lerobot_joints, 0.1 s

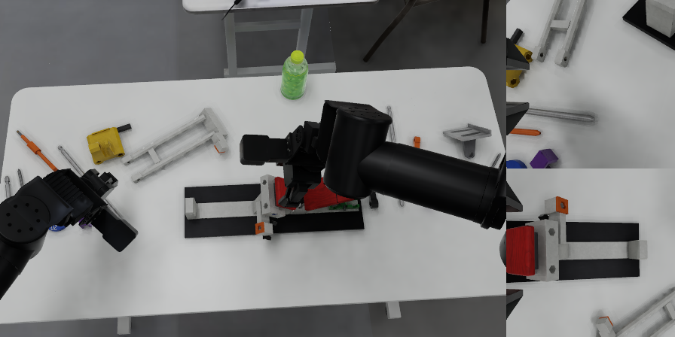R joints -85 -28 99 -91 -41 53 43, 489 -57 170, 1 27 -96, 100 -2 0, 74. L joints -42 56 -60 -86 -46 -13 -52, 523 320 99, 40 -3 -92, -61 73 -30, 34. Camera 154 25 1107, 37 -2 -93, -6 -100 0
{"right_j1.pos": -84.8, "right_j2.pos": -28.5, "right_j3.pos": 99.5, "right_j4.pos": -91.1, "right_j5.pos": -40.7, "right_j6.pos": 52.5, "right_j7.pos": 43.3, "right_grip.pos": 70, "left_j1.pos": -41.8, "left_j2.pos": 56.4, "left_j3.pos": -59.9, "left_j4.pos": -86.0, "left_j5.pos": -45.6, "left_j6.pos": -13.4, "left_j7.pos": -51.9, "left_grip.pos": 32}

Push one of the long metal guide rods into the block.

{"right_j1.pos": -84.8, "right_j2.pos": -28.5, "right_j3.pos": 99.5, "right_j4.pos": -91.1, "right_j5.pos": -40.7, "right_j6.pos": 52.5, "right_j7.pos": 43.3, "right_grip.pos": 70, "left_j1.pos": -51.0, "left_j2.pos": 47.3, "left_j3.pos": -64.6, "left_j4.pos": -67.2, "left_j5.pos": -51.4, "left_j6.pos": -23.5, "left_j7.pos": -57.2, "left_grip.pos": 30}
